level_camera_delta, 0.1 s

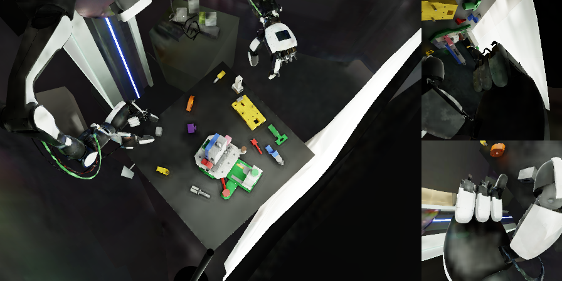R -194 1192 380, 70 71 -10, -14 0 -99, 51, tips 35 112 71, 39 35 78, 22 74 5, 36 74 -9, 47 74 -25. L 174 1098 552, -58 46 -68, 67 -21 -71, 56, tips 43 -114 77, 42 -31 80, 28 -73 16, 41 -70 3, 56 -67 -11. Camera 1244, 0 96 27, 100 0 0

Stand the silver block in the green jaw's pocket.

R505509500500500500492t500498500i500501500 L500500500500500500506t500501500i500499500
